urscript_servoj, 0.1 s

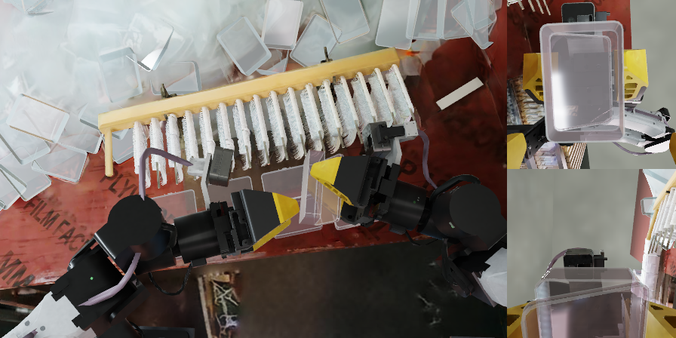R joints 41 78 24 66 -33 95, 217 0 259, 27 95 17, 7 16 -98, 58. L joints -43 46 30 7 29 -78, 166 41 271, 29 -95 -13, -9 -16 98, 94. Camera -4 -4 933, 32 12 -94, 4 -99 -12
servoj([0.7136, 1.3700, 0.4163, 1.1544, -0.5713, 1.6495]) # right
rq_move(97) # right
servoj([-0.7584, 0.7948, 0.5251, 0.1226, 0.5128, -1.3635]) # left
rq_move(1) # left

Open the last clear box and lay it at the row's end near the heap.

servoj([0.7098, 1.3659, 0.4359, 1.1557, -0.5679, 1.6415]) # right
rq_move(133) # right
servoj([-0.8094, 0.8998, 0.5538, 0.1923, 0.4461, -1.3899]) # left
rq_move(0) # left
